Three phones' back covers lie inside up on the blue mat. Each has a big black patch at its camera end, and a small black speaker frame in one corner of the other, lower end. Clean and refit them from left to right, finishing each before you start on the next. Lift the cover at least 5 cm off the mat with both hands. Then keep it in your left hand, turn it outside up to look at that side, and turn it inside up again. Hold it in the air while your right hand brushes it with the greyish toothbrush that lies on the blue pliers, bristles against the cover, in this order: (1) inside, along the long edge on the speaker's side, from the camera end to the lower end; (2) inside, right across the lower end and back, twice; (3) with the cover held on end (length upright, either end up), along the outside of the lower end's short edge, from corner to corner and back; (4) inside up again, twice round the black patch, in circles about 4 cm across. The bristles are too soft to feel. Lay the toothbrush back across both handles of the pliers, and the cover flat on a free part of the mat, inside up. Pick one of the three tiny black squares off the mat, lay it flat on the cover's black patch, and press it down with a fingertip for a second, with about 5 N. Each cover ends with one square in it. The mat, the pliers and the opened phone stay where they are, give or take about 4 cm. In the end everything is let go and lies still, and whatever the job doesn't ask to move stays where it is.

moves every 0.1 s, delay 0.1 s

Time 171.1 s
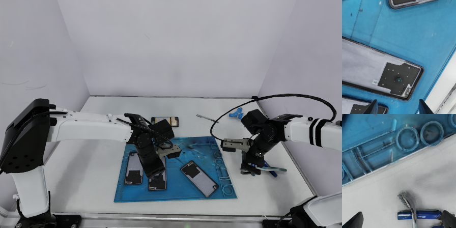C540 R573647347489598514533490594091 L488650336520598497542489410057

R469497511519520507500 L540483515502525475527
R469496510518519510500 L542484515502525475509
R469495509518519511500 L543485515502526475500
R470494507517518513500 L543485515502526474500
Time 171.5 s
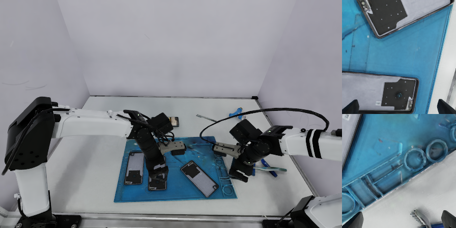C540 R564651345488596525545483588091 L495649339535593490520482404093

R469493506517518514500 L542484515502526474500
R470491505516517516500 L542483514501525474500
R470490504516517517500 L541482513501526474500
R470488503515516518500 L540482512501526474500
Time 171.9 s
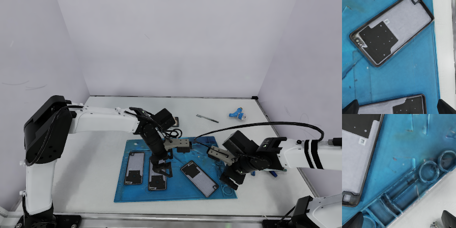C540 R556653341483593534555480581091 L503649343547586480495479402093

R470487502514516519500 L538481511501526474500
R471486501513516520500 L536481510500526474500
R472485500512516521500 L533482508499526475500
R474484498511514521500 L530483506499525476500
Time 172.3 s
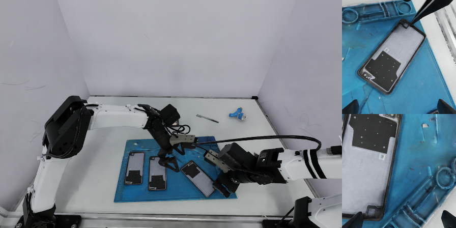C540 R549655337477588541564482575091 L513648347557576468470483406093

R475483497510513521500 L528484505498525476500
R475481497509514522500 L522489502498525477500
R475480497508515523500 L518492500497525477500
R480480503508513520500 L510494496497519482500
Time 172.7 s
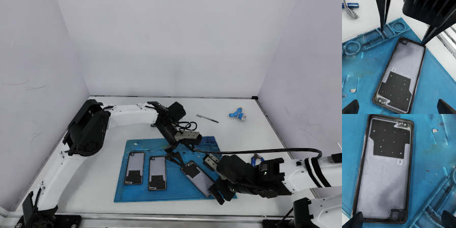C540 R544655332468583545571489570091 L521648351561565455447491415093

R484480505507511517500 L504497494496515486500
R487480507507508514500 L500497492495512489500
R488480506507506512500 L502495494496510489500
R489482505507505510500 L501497496496508490500
